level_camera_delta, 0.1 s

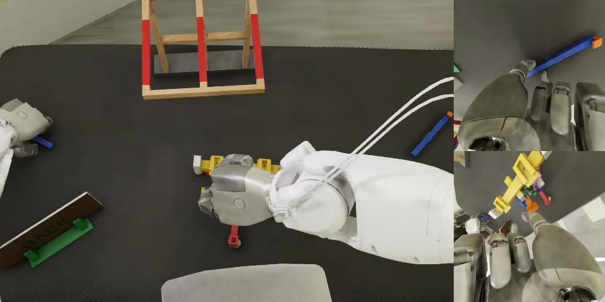R 0 756 185, -18 88 44, 97 22 -5, 23, tips -48 -75 196, -45 -103 196, -28 -73 100, -8 -77 94, 10 -85 84. L -437 994 367, -25 96 7, 23 -1 97, 24, tips -48 76 193, -47 108 191, -28 77 99, -7 79 94, 11 85 83. Camera 1015, 0 95 32, 100 0 0

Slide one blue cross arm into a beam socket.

R500500500500500500503t500499500i500501500m500500500 L499504501500500500503i500500500m500500500r500500500
